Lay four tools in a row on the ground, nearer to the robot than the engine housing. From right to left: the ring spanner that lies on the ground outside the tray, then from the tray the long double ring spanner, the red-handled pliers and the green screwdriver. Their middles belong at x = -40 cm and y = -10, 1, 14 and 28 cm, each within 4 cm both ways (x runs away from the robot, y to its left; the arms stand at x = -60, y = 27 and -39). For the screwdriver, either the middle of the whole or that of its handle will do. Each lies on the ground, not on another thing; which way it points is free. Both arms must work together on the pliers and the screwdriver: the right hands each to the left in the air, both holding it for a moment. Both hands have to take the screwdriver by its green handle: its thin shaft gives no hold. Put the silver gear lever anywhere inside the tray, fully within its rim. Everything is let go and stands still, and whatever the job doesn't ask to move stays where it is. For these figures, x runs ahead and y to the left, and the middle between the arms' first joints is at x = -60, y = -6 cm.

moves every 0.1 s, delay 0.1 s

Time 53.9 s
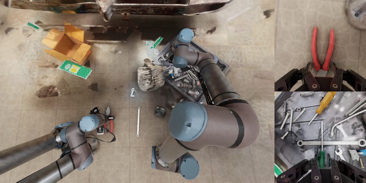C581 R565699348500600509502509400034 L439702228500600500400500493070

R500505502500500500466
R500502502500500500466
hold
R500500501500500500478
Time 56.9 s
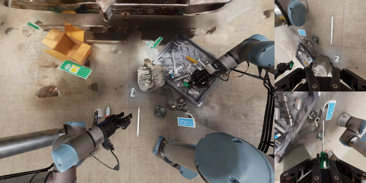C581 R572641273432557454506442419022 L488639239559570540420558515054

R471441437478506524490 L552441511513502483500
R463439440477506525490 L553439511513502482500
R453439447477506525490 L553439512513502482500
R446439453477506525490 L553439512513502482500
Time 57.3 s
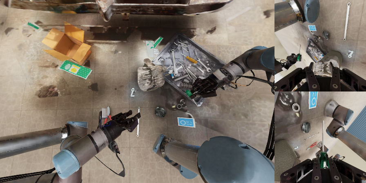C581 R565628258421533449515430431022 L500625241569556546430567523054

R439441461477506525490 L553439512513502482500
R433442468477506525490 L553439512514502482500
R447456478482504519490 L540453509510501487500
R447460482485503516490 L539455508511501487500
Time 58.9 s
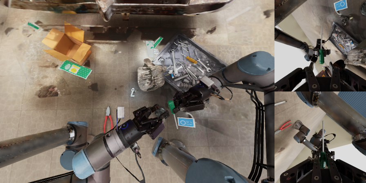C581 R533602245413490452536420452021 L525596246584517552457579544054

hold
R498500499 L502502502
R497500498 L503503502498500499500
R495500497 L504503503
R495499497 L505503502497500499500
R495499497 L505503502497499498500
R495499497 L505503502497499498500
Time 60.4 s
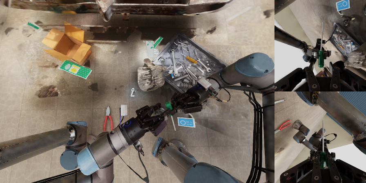C581 R530602243413490452536420451021 L528598248583517552458581541054

R497499498 L504500502
R496500498 L503500502
R496500498 L503500502
R497500498 L503500501
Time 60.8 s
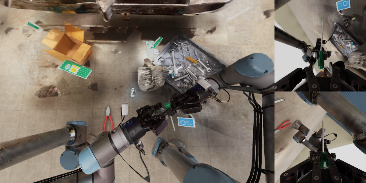C581 R530602242413490452536420451021 L528598248583517552458581541054

R498500499 L502500501500500500460
L502500501500500500460
L501500501500500500460
hold
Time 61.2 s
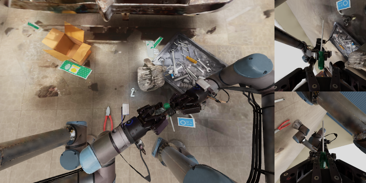C581 R529602242413490452536420451021 L529598249583517552458581541038

L501500500500500500461
L500500500500500500478
L500500500500500500478
L500500500500500500478
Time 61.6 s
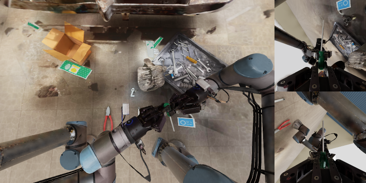C581 R529602242413490452536420451021 L529598249584517552458581541021

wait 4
R500500500499500500517
R500500500499500500517
R505501503499500500517 L495500497
R510502506500500500517 L490500495
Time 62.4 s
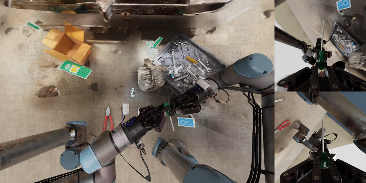C581 R529602242413490452536420452028 L529598249584517552458581541021

R516504509500500500511 L485501492
R519504511 L482501491
R520507512502499500500 L480504492499500501490
R520508512503497500500 L479506493499500502490
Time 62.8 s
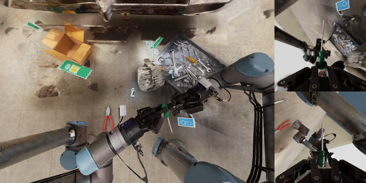C581 R532602244413490452536420452038 L525598247583517552458581541021

R520510512505496500500 L478509494498500503490
R520511512506496499500 L479510494498500504490
R520512512507495499500 L479512495497500504490
R519513512508494499500 L479513496497501505490
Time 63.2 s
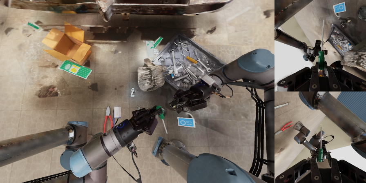C581 R537605246415492448538422450038 L520600246583520552456581539021

R519514511509494499500 L479514497497501505490
R518514511509494500500 L480514497496501506490
R518515511509493500500 L480514498496500506490
R518516511509493500500 L480515498496500506490
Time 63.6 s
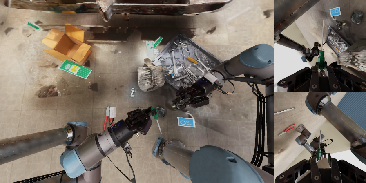C581 R541608249417496444540426447038 L515603245582525551453580538021

R518516511509493500500 L480515499496500506490
R518516510509493499500 L480516499497500505490
R517516510510493499500 L480516499497500505490
R517517510510493499500 L480516499497500506490
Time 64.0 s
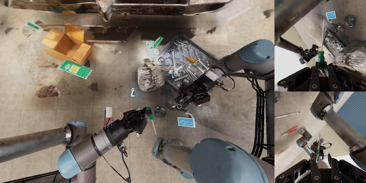C581 R545611251421500439543429444038 L511607245581530550449578535021

R517517511510493499500 L480517499496500506490
R517517510509493500500 L481516499496500506490
R517517511509493500500 L481517499496500506490
R517518510509493500500 L481517499496500506490
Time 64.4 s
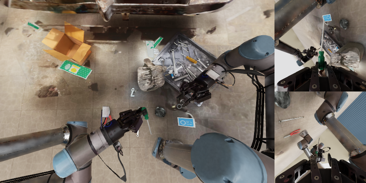C581 R549615253425506434546434441038 L506611245579536549445577533021

R517518510510493500500 L481517499496500506490
R516518510510493499500 L481516500496500506490
R516518510510493499500 L481516500496500505490
R516518511509493499500 L481517500496500505490
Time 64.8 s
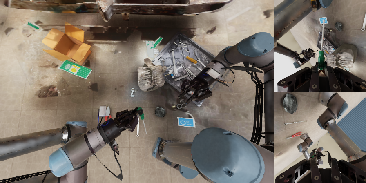C581 R553619255429511431550438439038 L502614245577541548441575531021

R517518511509493499500 L480517499496500505490
R517517511509493500500 L481517499497500506490
R517517510509493500500 L481517499497500506490
R517517510510493500500 L481517499497500506490
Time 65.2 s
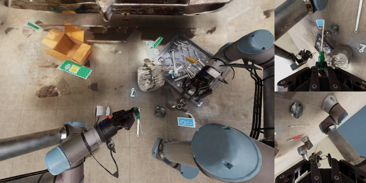C581 R557623258433517428553443437038 L497618245576546547438573528021

R517518510510493500500 L480517500496500506490
R516517510509493499500 L481516500496500506490
R516518511509493499500 L480516500496500506490
R516518511509493499500 L480517499496500506490
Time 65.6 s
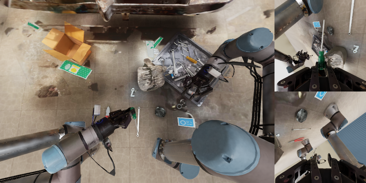C581 R561627260437523426557448436038 L493622245573551545434571526021

R517518511510493499500 L480517499496500506490
R517517511510493500500 L481517499496500505490
R517517511510493500500 L481517499496500505490
R517518511509493500500 L481517499497500505490
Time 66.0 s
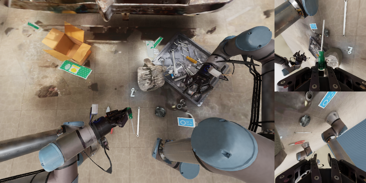C581 R565631262442529424560452436038 L488626244571556544431568524021

R517518511509493500500 L481517499497500506490
R516518510509493499500 L481516499497500506490
R516518510509493499500 L481516499497500506490
R516518510510493499500 L480516499496500506490
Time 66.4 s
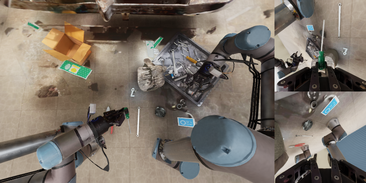C581 R568635264446535423564457436038 L484630244568560542428566522021

R517518511510493499500 L480517500496500506490
R517517511509493500500 L481517500496500506490
R517517512509493500500 L481517500496500506490
R516517512509493500500 L481517499496500506490
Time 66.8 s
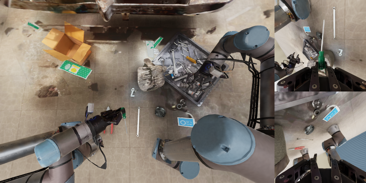C581 R572639266451541423567462437038 L479633244565564540425563520021

R516518512510493500500 L480517499496500506490
R515518512509493499500 L481516499497500505490
R515518513510493499500 L480516499497500505490
R514518514509493499500 L480516499497500506490
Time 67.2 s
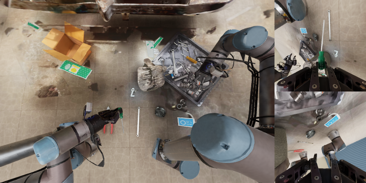C581 R576643269456547424571466438038 L475637244562569539422560519021

R514518515510493499500 L480517499496500506490
R513517515509493500500 L481517499496500506490
R512517516509493500500 L481517499496500506490
R512517516509493500500 L481517499496500506490
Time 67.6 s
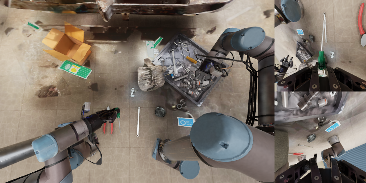C581 R579647272460553425574471440038 L470641244558573537419556517021

R511517517510493500500 L480517499496500506490
R510517517510493499500 L481516499496500506490
R509517518510493499500 L481516499497500505490
R508517519509493499500 L481516499497500505490
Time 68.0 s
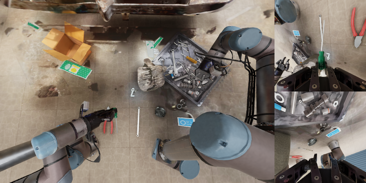C581 R581651276465559427578475442038 L465645244555577534416553515021

R507517520509493499500 L480517499497500505490
R507517520509493500500 L481516499496501506490
R506516521509493500500 L480517499496501506490
R505515521509493500500 L480517499496500506490
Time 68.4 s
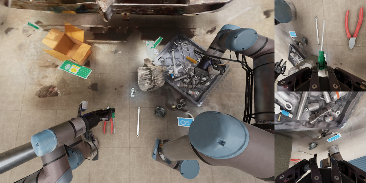C581 R583655280469564430581479445038 L461649244551580532414550514021

R504515522510493500500 L480517499496500506490
R503515521509493499500 L481516499496500506490
R502514522510493499500 L481517499496500506490
R501514522509493499500 L481517499496500506490
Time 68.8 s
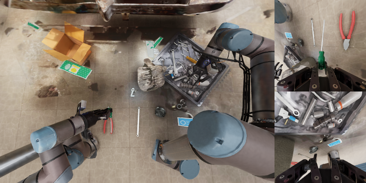C581 R584659285473570433584483449038 L456652244547583530412546512021

R501514523510493499500 L481517499496500506490
R500514522509493500500 L481517499497500506490
R499513522509493500500 L481517499497500506490
R498513522509493500500 L480517499496500506490
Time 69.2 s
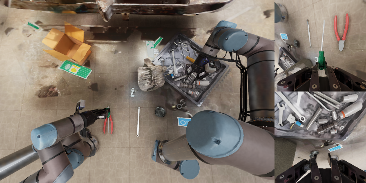C581 R584662290478575438587486452038 L452656244543586527410542511021

R498513523509493500500 L480517499496500506490
R498513523509493500500 L481517499496500506490
R498513523509493499500 L481517499496500506490
R498513523509493499500 L481517499496500506490
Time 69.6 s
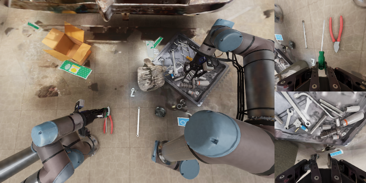C581 R583664295481579442590490457038 L447660244539589525408538510021

R497513523509493499500 L480517499496500506490
R497512522509493500500 L481516499496500505490
R497512522509493500500 L480516499496500505490
R497512522509493500500 L480517499496500506490
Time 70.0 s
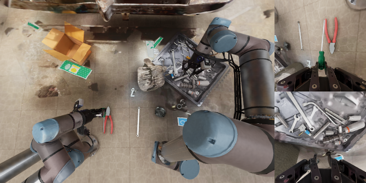C581 R582667301485584447592492461038 L443664244535591522406534509021

R497513523510493500500 L480517499496500506490
R497512523509493500500 L481517499497500506490
R497513523509493500500 L481517498497500506490
R497512523509493499500 L481517498496500506490
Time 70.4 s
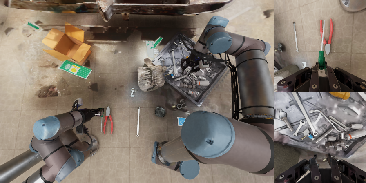C581 R582670306488588453594495466038 L438667244530593519405529508021

R497513523509493499500 L480517498496500506490
R497512522509493499500 L480516499496500506490
R497513522509493500500 L480516499496501506490
R497513523509493500500 L480517499496501506490
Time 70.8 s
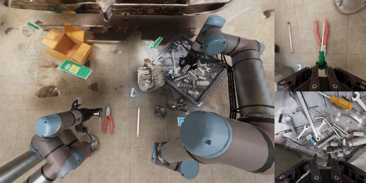C581 R581672311491591459596497472038 L433671244526595517403525507021

R497513523510493500500 L480517499496500506490
R497512523509493500500 L481517499496500505490
R497512523509493500500 L481517498496500505490
R497512523509493500500 L481516498496500506490
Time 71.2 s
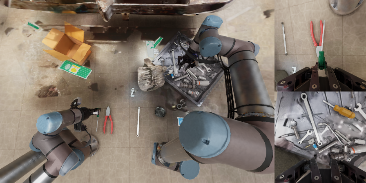C581 R580675316493594466597499477038 L429675244521597514402521507021

R497512523509493499500 L481517498496500506490
R497512522509493499500 L481516499496500506490
R497513522509493499500 L480516499497500506490
R497513523509493500500 L480516499497500506490
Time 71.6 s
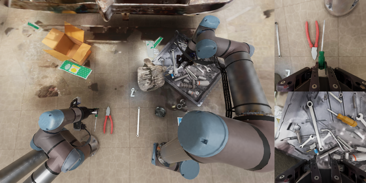C581 R579678322496596473599499483038 L425679244517598511402516506021

R497513523510493500500 L480517499497500506490
R497513523509493500500 L480517499496500506490
R497513522509493500500 L480517499496500506490
R497513522509493500500 L480517499496500506490
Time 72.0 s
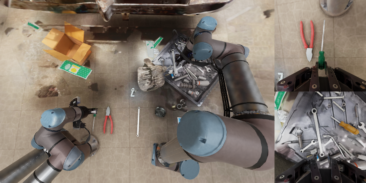C581 R579680327497598480599500489038 L420682243512599508401512506021

R497513522509493500500 L481517499496500506490
R497513522509493500500 L481517498496500506490
R497514522509493500500 L481517498496500506490
R497515522510493499500 L482517499496500506490
